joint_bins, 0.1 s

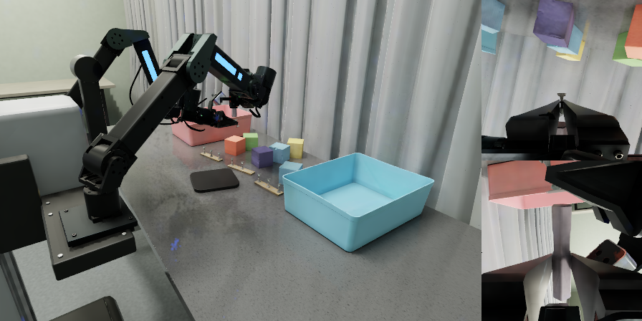R joints 19 144 114 1 -60 -22, 530 90 236, 13 96 -24, -98 15 10, 20. L joints -18 130 56 59 2 -14, 520 77 158, 90 -33 -28, 27 93 -24, 5. Camera -80 -836 470, 52 76 -39, 82 -57 -1

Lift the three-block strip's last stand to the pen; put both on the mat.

128 128 128 128 128 128 0 128 128 128 128 128 128 0
